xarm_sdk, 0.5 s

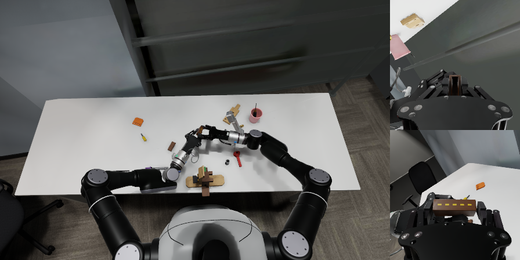R 514 -4 182, 26 96 -5, 83 -25 -50, 62. L 519 13 168, 84 -54 -6, 50 73 46, 16. Camera 59 29 1159, 43 0 -90, -5 -100 -2
right.set_servo_cartesian([514.3, -4.0, 182.1, -95.4, -60.1, -10.7])
right.set_gripper_position(801)
left.set_servo_cartesian([518.9, 12.8, 167.7, 97.6, 62.7, 64.1])
left.set_gripper_position(211)

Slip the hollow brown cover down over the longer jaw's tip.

right.set_servo_cartesian([516.0, 2.2, 182.0, -95.3, -60.1, -10.7])
right.set_gripper_position(219)
left.set_servo_cartesian([519.3, 13.4, 167.5, 97.6, 62.7, 64.1])
left.set_gripper_position(0)
